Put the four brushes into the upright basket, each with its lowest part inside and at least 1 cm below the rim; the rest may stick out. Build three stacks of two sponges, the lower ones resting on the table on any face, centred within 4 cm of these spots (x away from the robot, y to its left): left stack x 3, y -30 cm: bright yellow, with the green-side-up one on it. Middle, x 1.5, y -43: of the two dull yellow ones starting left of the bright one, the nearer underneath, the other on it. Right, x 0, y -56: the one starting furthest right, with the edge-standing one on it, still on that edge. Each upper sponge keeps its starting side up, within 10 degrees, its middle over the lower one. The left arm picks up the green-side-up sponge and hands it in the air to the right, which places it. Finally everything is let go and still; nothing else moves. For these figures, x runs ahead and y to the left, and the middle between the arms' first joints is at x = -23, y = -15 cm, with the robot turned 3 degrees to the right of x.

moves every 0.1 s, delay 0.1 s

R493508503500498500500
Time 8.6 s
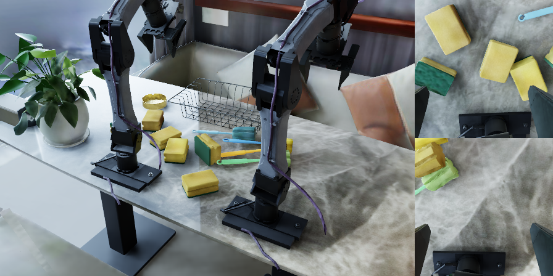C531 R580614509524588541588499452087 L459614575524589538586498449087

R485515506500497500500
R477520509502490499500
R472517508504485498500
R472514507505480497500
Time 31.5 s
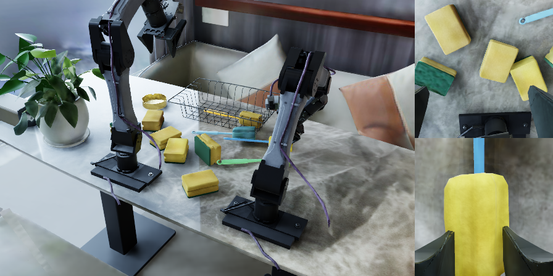C531 R560686546437576512519500598034 L459614575524589538586498449087

hold
R500493492
R500485484
R501471479
R502455477
R507438486505500498490
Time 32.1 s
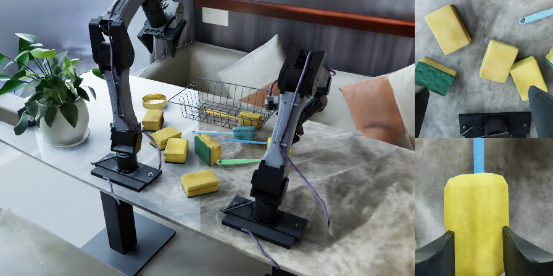C531 R558682540435575508518506598034 L459614575524589538586498449087

R508426494508501498490
R505426513510504498490
R500430525511507498490
R491444533510512501490
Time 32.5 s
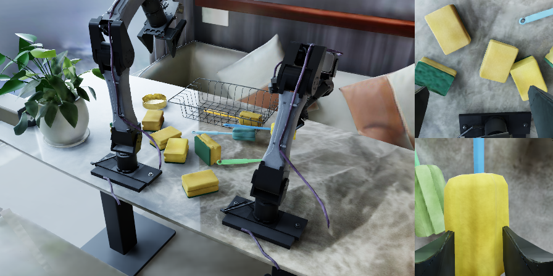C531 R560664539435576510521505598034 L459614575524589538586498449087

R483454536508516505490
R474463539507518507490
R472467541507520508490
R470470539506521510490
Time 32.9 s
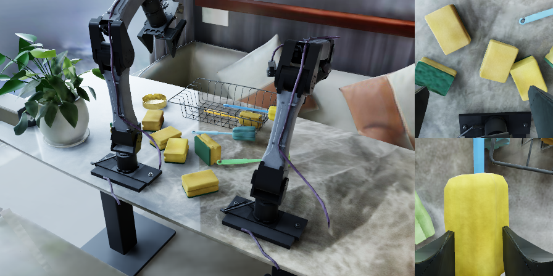C531 R556659552437574524536500593034 L459614575524589538586498449087

R469470536505522511490
R467472531504522512490
R465475528502521513490
R465477526501521514490
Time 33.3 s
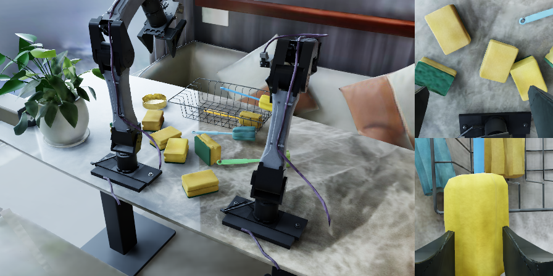C531 R550656567441568544555494583034 L459614575524589538586498449087

R465479525501521514490
R466480524501521513490
R468480523501521512490
R470482524501521510490
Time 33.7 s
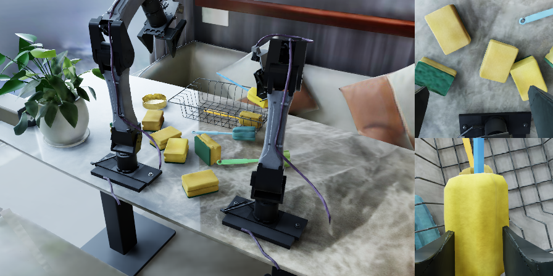C531 R541656580445559559571495571034 L459614575524589538586498449087

R473483525501522509490
R474484526502522508490
R476486527503523508490
R477491528503523507490
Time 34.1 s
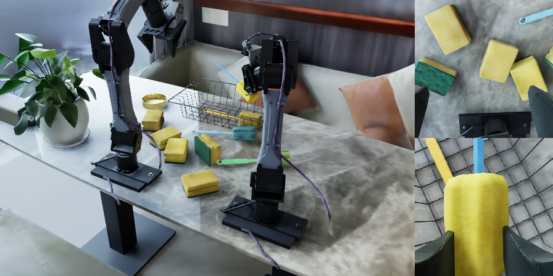C531 R532654591454552572583496555034 L459614575524589538586498449087

R479496529503523506490
R480504530502523505490
R482514531501524505490
R484519531502523504490
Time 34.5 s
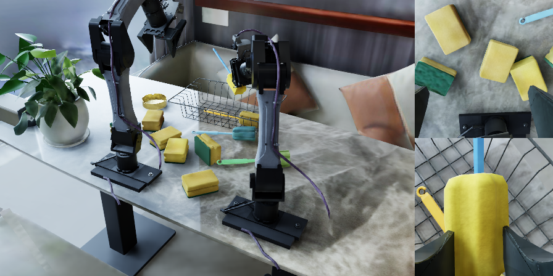C531 R524655601467545583592498538034 L459614575524589538586498449087

R486516533504522503490
R489515531505520502490
R490514531506518502490
R494513527506514501490
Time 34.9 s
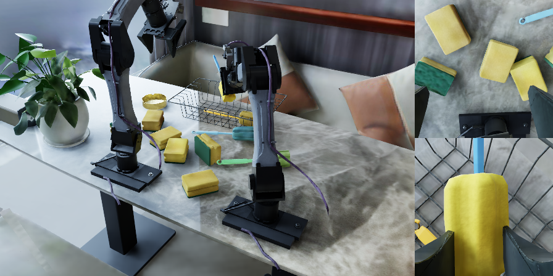C531 R517667609481544588598500522034 L459614575524589538586498449087

R496511523505511501490
R499502517505507500490
R499498514505505500490
R498494513506503500490
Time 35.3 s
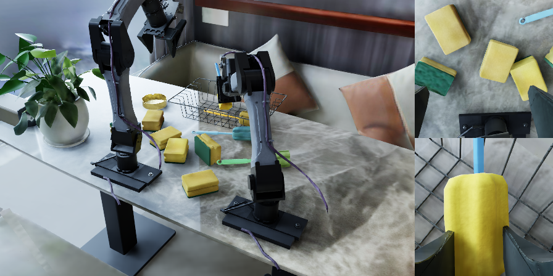C531 R517676612488543589599500514034 L459614575524589538586498449087

R496495512505502500490
R496497510504501500490
R496495510504501500490
R496492510505501500490
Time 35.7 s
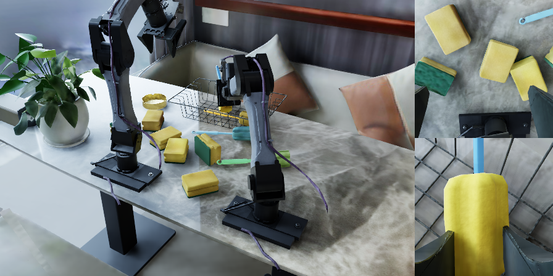C531 R517679613489543590599500513034 L459614575524589538586498449087

R496492509505501500490
R496493508504501500490
R497496507503501500490
R497497507503501500490
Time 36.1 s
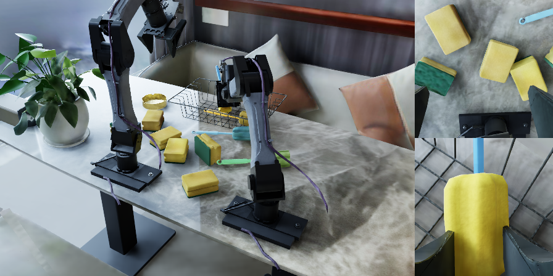C531 R516680614489541590599500513034 L459614575524589538586498449087

R497496506
R497495505
R497495505502500500535
R497495505502500500535
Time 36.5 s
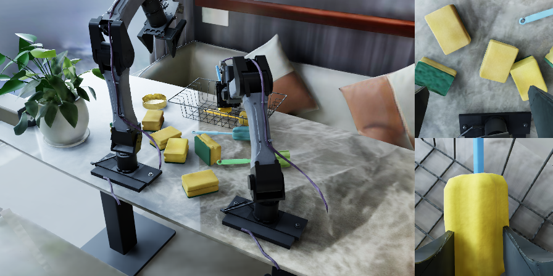C531 R516680614489541591599500513045 L459614575524589538586498449087

R497494505502500500522
R497491505
R498489505503500500500
R499491504
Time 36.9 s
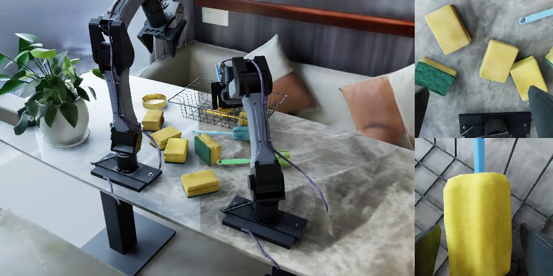C531 R516681615489540591599500513068 L459614575524589538586498449087

R500494502
R501496502
R501497501
R500497501
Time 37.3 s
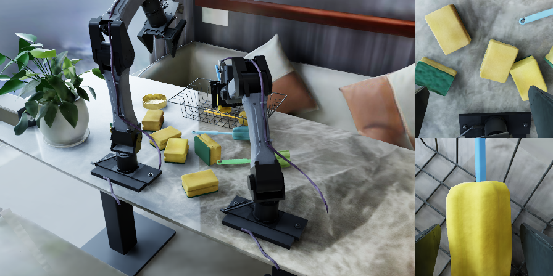C531 R516680615489539591599499513068 L459614575524589538586498449087

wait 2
R501489495
R502480490
R504465485
R505450481500499500500
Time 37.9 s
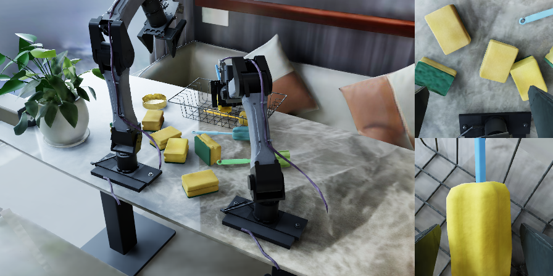C531 R516679614489541590599499513068 L459614575524589538586498449087

R508439477499495499500
R511439472498491499500
R513453465496486499500
R518466461494483498500
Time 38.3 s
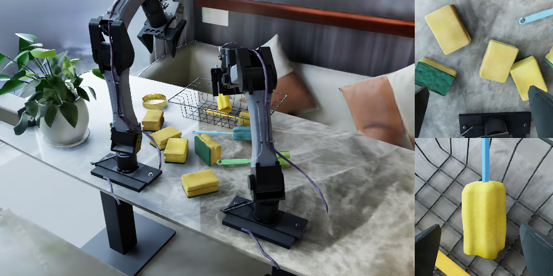C531 R517662607484545588598499518068 L459614575524589538586498449087

R520481456492480497516
R517487454491477496516
R514489452491474496509
R512488452492473496500
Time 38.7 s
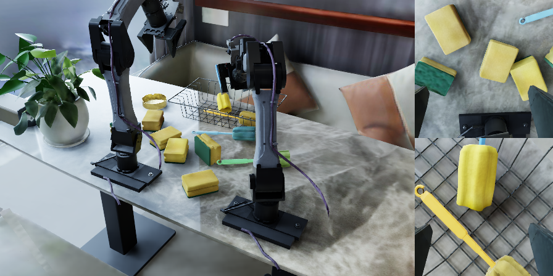C531 R524659594472558576594500534084 L459614575524589538586498449087

R512485454495472495500
R512481457497472495500
R513477461499472495500
R514473464502472495500
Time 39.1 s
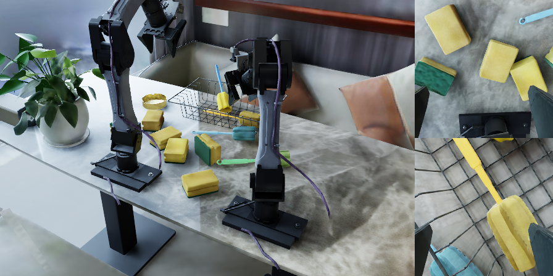C531 R528662578459572556583505555084 L459614575524589538586498449087

R514473465503472494500
R515474464504471493500
R515476465504472493500
R516478465505472493500
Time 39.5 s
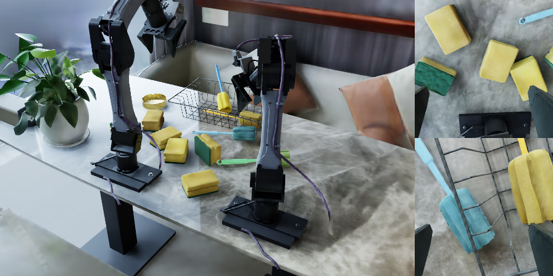C531 R533660564452580536567507574084 L459614575524589538586498449087

R517479466505472492500
R518480465505473492500
R519482466506473491500
R521484465506474490500
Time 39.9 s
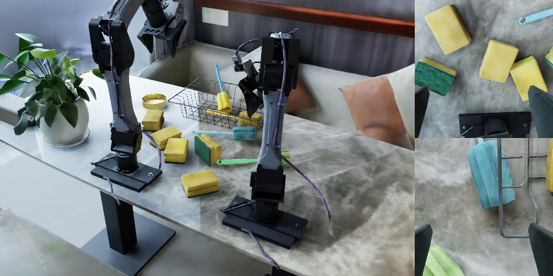C531 R537657551450585519546507588084 L459614575524589538586498449087

R522486463506474489500
R523488460505474488500
R522495456503475488500
R522502454501475488500
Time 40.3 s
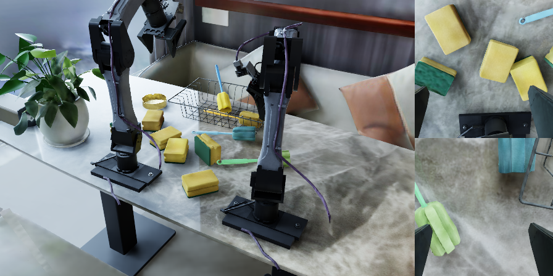C531 R543654541458590511523499597084 L459614575524589538586498449087

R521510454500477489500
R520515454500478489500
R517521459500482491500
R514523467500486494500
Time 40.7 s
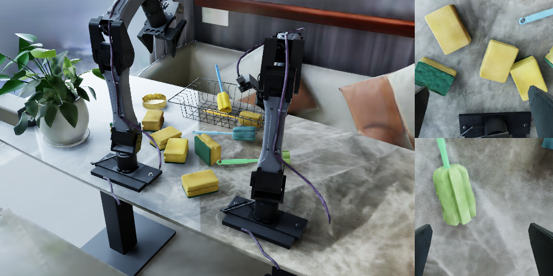C531 R548658529467594502502498600084 L459614575524589538586498449087

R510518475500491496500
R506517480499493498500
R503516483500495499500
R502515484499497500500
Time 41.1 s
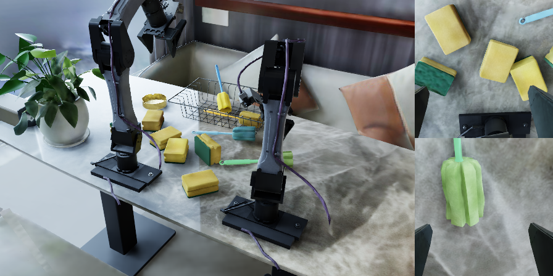C531 R551664525472596500493498600084 L459614575524589538586498449087

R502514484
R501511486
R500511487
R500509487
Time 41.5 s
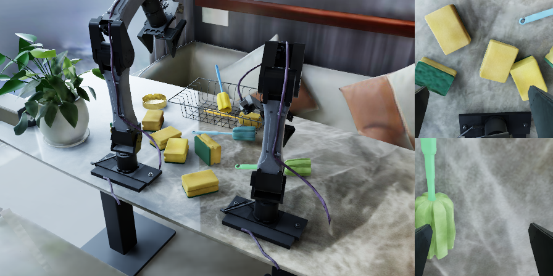C531 R552668524472596500491498600084 L459614575524589538586498449087

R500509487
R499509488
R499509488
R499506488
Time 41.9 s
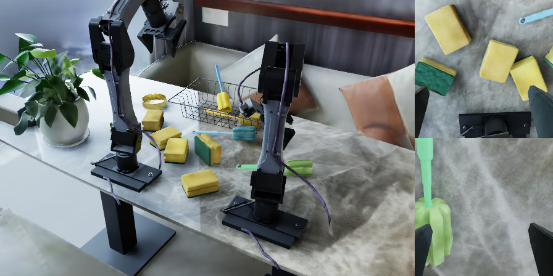C531 R552670524473596500491498600084 L459614575524589538586498449087

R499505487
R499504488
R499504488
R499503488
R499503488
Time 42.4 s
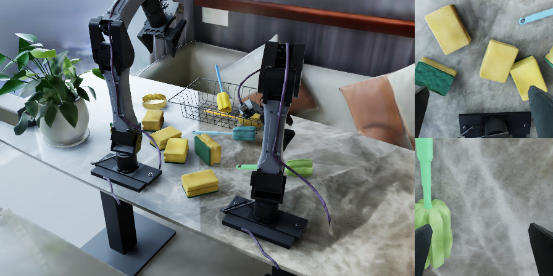C531 R552671523472596499491498600084 L459614575524589538586498449087

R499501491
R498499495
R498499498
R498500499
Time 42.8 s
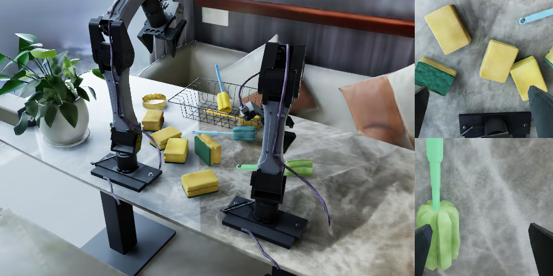C531 R552671521472596499491498600084 L459614575524589538586498449087

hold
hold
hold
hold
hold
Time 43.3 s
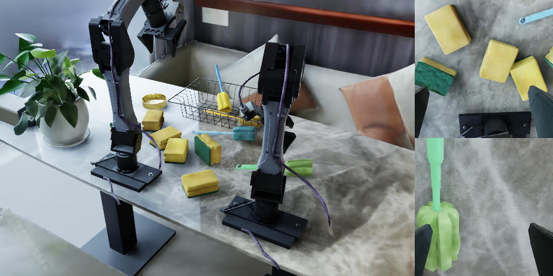C531 R552671521471596499491498600084 L459614575524589538586498449087

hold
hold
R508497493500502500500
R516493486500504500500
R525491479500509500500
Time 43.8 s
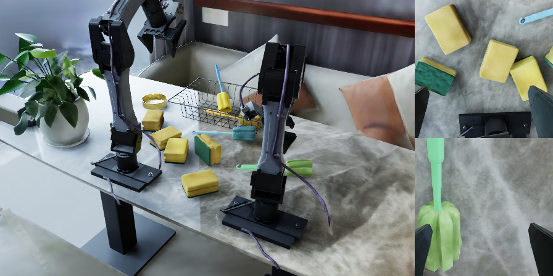C531 R554671519471596500495498600084 L459614575524589538586498449087

R528491477500513500500
R528503478500515500500
R525513480499516500500
R517524485499514500500
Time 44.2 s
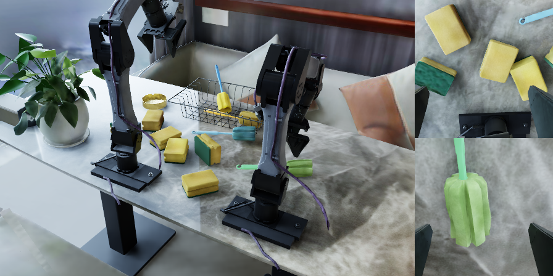C531 R564670511471596506512498599084 L459614575524589538586498449087

R510527492499512500500
R503521495498508501500
R501518496498506501500
R501518498498504501500
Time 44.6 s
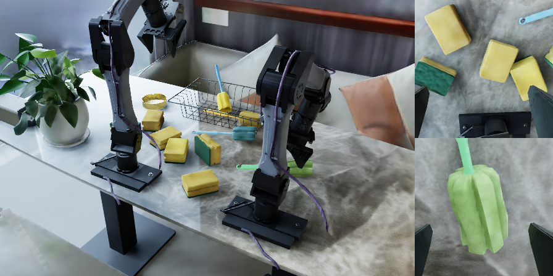C531 R567677510473596510521496598084 L459614575524589538586498449087

R500518497497503502500
R499518497497502502500
R499517498497502502500
R499516497497501502500
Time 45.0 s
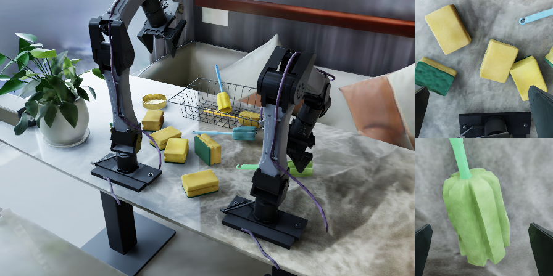C531 R567681509474596511522495598084 L459614575524589538586498449087

R499513498497501502500
R499513498497501502500
R499514498497501502500
R499514498497501502500
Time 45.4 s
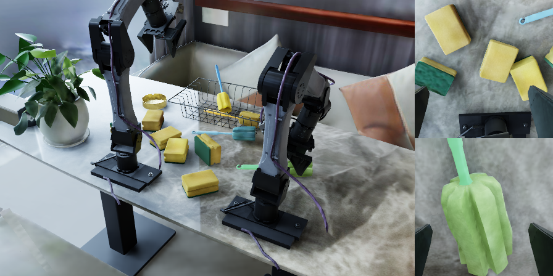C531 R568683509473596511522495597084 L459614575524589538586498449087

R499511498497501502500
R499509498497501502500
R499507498497501501500
R499507498497501501500
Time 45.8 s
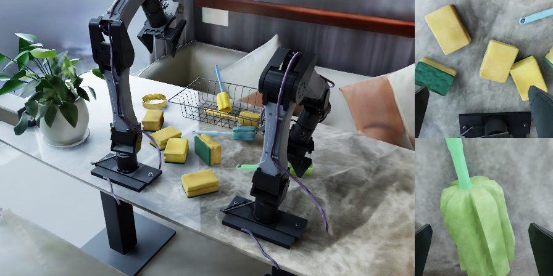C531 R567684509473596510522496597084 L459614575524589538586498449087

R499507498497501501460
R499507499497501501460
R499505499498501501460
R499503499498501501477
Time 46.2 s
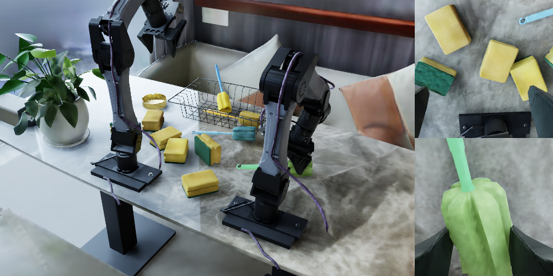C531 R567686509472596509523497597039 L459614575524589538586498449087

R499502499499501500484
R500501499499500500484
R500501499499500500484
hold
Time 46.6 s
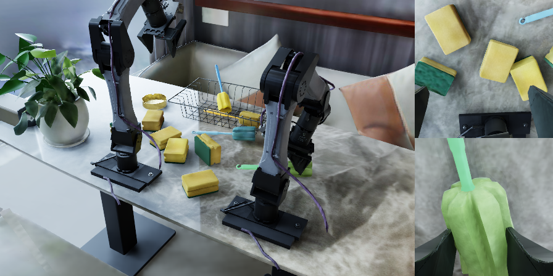C531 R567686509472596509523498597039 L459614575524589538586498449087

hold
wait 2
R500489500
R500477500
R502462502
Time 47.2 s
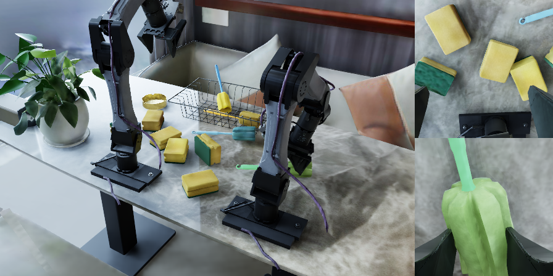C531 R566685507470595505523502597038 L459614575524589538586498449087

R506450508504501497490
R507441519507504496490
R505437525508507497490
R499447533508510498490
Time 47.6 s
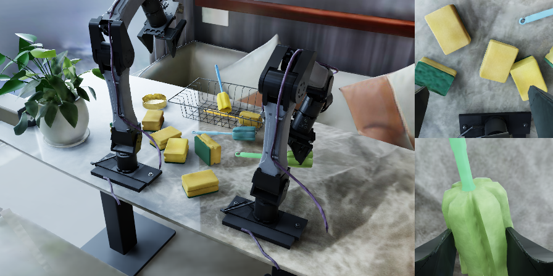C531 R567671508469595504527505596038 L459614575524589538586498449087

R493457539507511500490
R487467541506514503490
R485475542504516505490
R483480542503518507490
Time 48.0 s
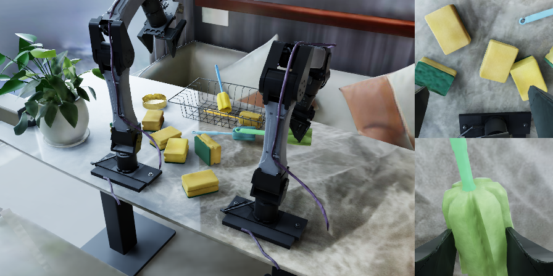C531 R566661520471595512538500593038 L459614575524589538586498449087

R482480543504519507490
R482481543504520507490
R481481544505520507490
R482482546506520507490
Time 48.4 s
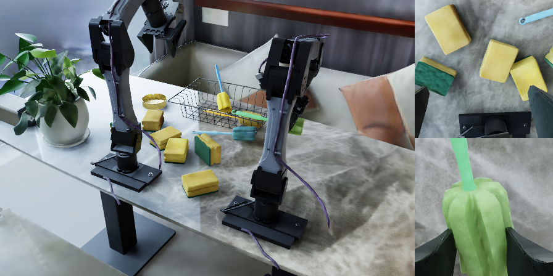C531 R561658532469593518554501584038 L459614575524589538586498449087

R481483546506519507490
R481483546505519507490
R481484546505519507490
R481484546506519507490
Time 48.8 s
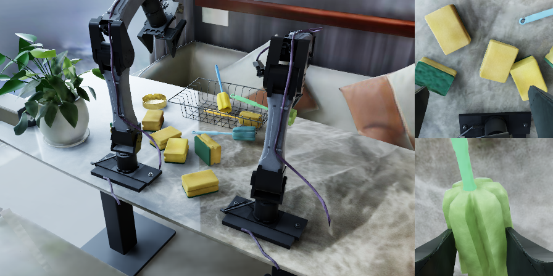C531 R557656546470591527569501573038 L459614575524589538586498449087

R481484545506519507490
R481483544506519507490
R481484545506519507490
R481484545506519506490
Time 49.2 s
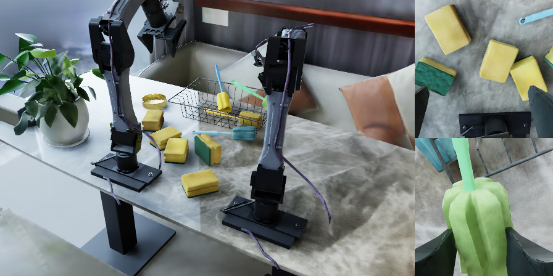C531 R553654560471588537581502559038 L459614575524589538586498449087

R482485545506519506490
R483485544506519505490
R485486544506519504490
R486486544506519503490
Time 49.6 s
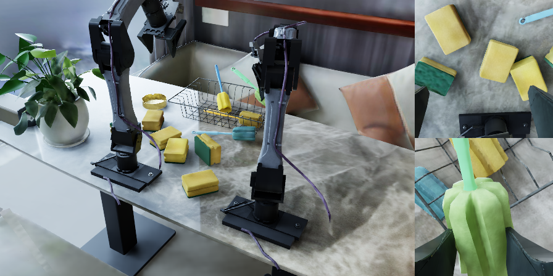C531 R548653573474585546590504543038 L459614575524589538586498449087

R486487545507519503490
R487489545507520502490
R487490544507520502490
R487495543507520501490
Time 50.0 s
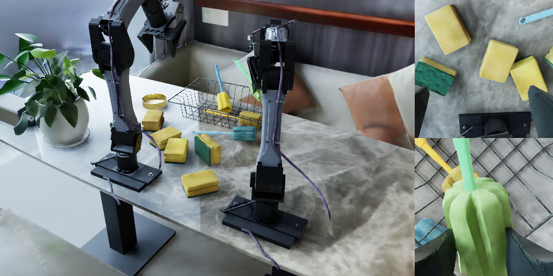C531 R544654587481582554596505526038 L459614575524589538586498449087

R487499542507520501490
R488507538507518501490
R490512535507517501490
R492518528505514500490
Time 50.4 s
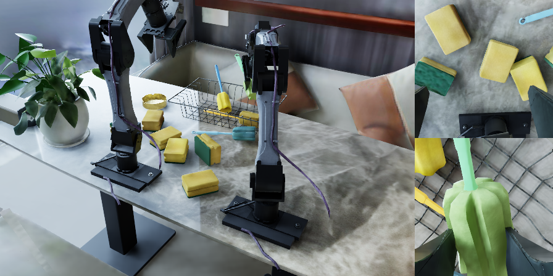C531 R539659599490579561599505510037 L459614575524589538586498449087

R493524522504512500490
R494528515503509499490
R495531507501507499490
R496525502499505499490
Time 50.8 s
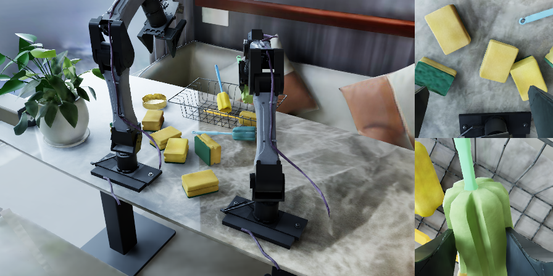C531 R537667605495576565600506501037 L459614575524589538586498449087

R497521501499503498490
R497516502
R497513502
R497513501
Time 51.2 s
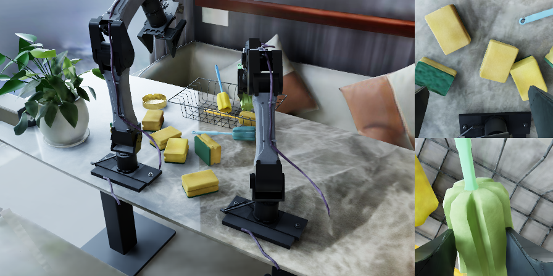C531 R537674604497576564600506498037 L459614575524589538586498449087

R497511501
R497511501
R497509501
R497508501
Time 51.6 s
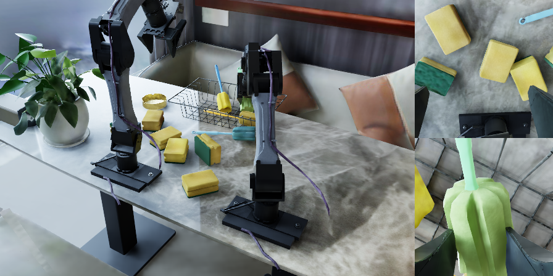C531 R536677604497577564600506498037 L459614575524589538586498449087

R497508501
R497508501
R497506501
R497504501
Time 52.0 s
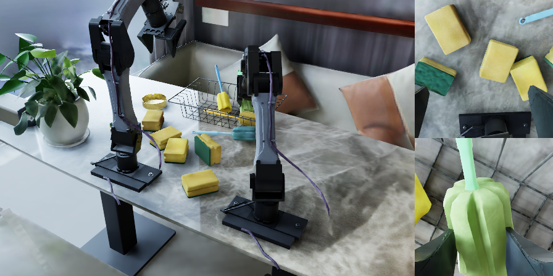C531 R536679604497577564600506498037 L459614575524589538586498449087

R497502501501500499532
R497502501501500499532
R498501501501500499522
R498499502
